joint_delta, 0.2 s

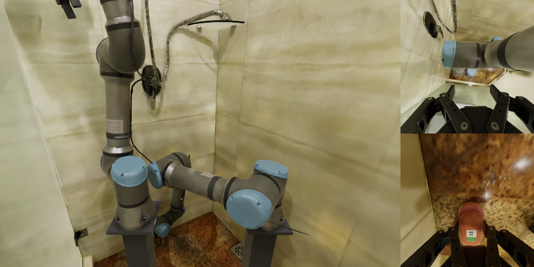R joints 142 8 71 -174 -72 104, 219 367 33, -18 23 -96, -79 -62 0, 53. L joints 40 -83 -19 -182 97 176, 41 357 1245, 6 -28 -96, -74 -66 15, 87. Camera -564 5 1112, 94 -1 -35, 0 -100 1

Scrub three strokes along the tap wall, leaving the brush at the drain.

R511507482505510516460 L500500500500500500501
